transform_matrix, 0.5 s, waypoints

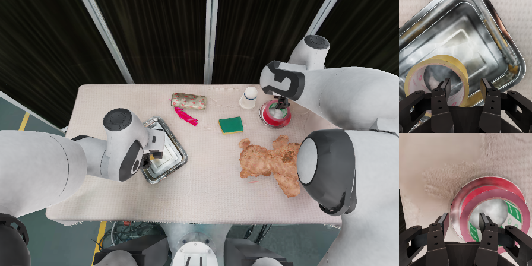R 659 -326 49, -1 0 -100, -100 0 1, 45. L 399 187 48, 0 -1 -100, -100 -3 0, 45. Camera 188 -22 846, 36 2 -93, 4 -100 -1
right matrix: -0.002 -1.000 -0.007 0.659 -1.000 0.002 0.000 -0.326 0.000 0.007 -1.000 0.049; gripper: 0.045
left matrix: 0.031 -1.000 -0.003 0.399 -1.000 -0.031 -0.007 0.187 0.006 0.003 -1.000 0.048; gripper: 0.045

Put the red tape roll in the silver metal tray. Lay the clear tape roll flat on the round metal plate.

right matrix: -0.002 -1.000 -0.001 0.659 -1.000 0.002 0.000 -0.327 0.000 0.001 -1.000 0.049; gripper: 0.000
left matrix: 0.031 -1.000 -0.001 0.399 -1.000 -0.031 0.001 0.187 -0.001 0.001 -1.000 0.048; gripper: 0.000
